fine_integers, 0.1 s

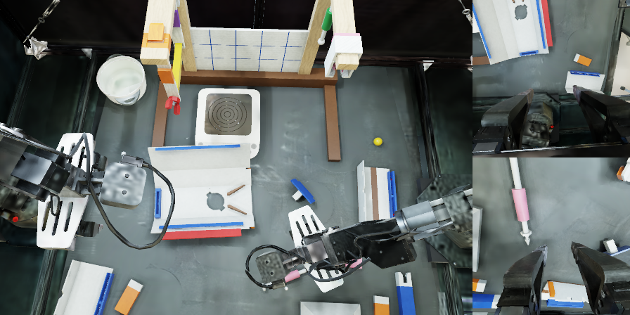R -75 -118 53, 12 6 -99, 90 41 14, 33. L -60 240 279, -1 -15 -99, -100 0 1, 57. Camera -183 23 836, 36 2 -93, 5 -100 0
-7492,-11814,5287,16601,25733,1781,3288,-5978,23962,27905,21360,-21373,1471,5738

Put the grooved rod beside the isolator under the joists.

-9572,-11129,5905,16711,26159,1207,3322,-5978,23966,27902,21373,-21366,1476,5830
